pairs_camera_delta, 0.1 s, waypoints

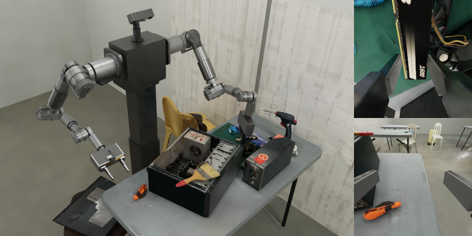R -288 278 1700, 61 68 -41, -76 36 -54, 80. L 399 124 2087, -11 83 55, 15 56 -81, 30. Camera 1374, 0 -83 -56

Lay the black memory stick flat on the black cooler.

R: position x=+0 y=+0 z=+0 rotation rx=+0.1 ry=+0.0 rz=+0.1 | L: position x=-1 y=+13 z=+9 rotation rx=-0.1 ry=-0.1 rz=+0.0 grip=-11
